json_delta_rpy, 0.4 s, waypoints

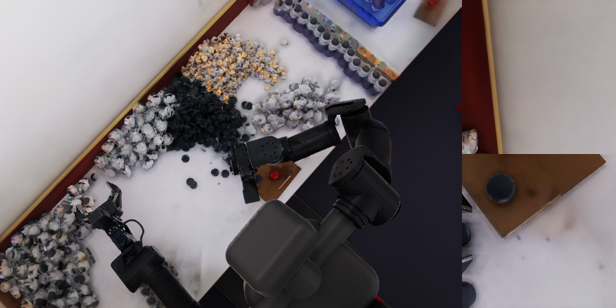R 263 -151 23, 0 -1 -100, 60 80 -1, 42. L 567 238 168, 96 -13 -24, -15 -99 -3, 107. Camera 175 7 1433, 11 -12 -99, -74 -67 0

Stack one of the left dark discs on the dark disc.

{"right": {"position": {"x": 3.5, "y": -1.5, "z": -11.2}, "rotation": {"roll": -0.1, "pitch": -0.2, "yaw": -0.2}, "grip": 0.40}}
